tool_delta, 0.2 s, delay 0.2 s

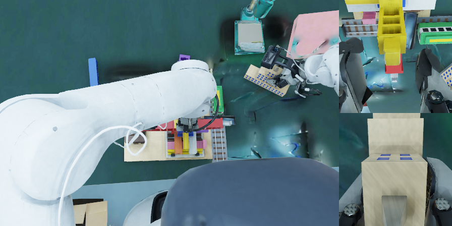R 357 966 393, -43 87 23, 49 1 87, 39. L 47 798 200, 2 100 2, -3 -2 100, 41. Camera 1050, 0 97 26, 100 0 0

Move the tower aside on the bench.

R497501507500500500461 L500500500500500500501
